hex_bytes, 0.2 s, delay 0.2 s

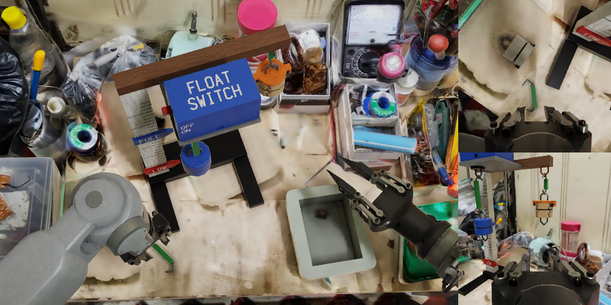R 178 942 335, -72 14 68, 69 0 72, 31. L -125 1074 230, 12 99 3, 74 -11 66, 30. Camera 1148, 0 93 36, 100 0 0

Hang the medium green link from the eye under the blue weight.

80C809801800800800ADB80181182882179D7DAB07
